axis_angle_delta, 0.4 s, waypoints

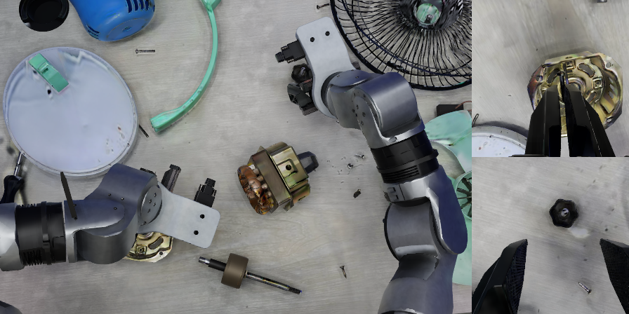R 379 -148 66, 43 15 -89, 31 -95 -1, 56. L 207 71 64, -6 -8 -100, -91 40 2, 3. Camera 134 -21 848, 19 -2 -98, -9 -100 0

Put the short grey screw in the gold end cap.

right position: 0.0 0.0 0.0; gripper: 5.5
left position: -1.7 1.5 -1.3; rotation: 0.24 -0.21 0.95 7.9; gripper: 0.0
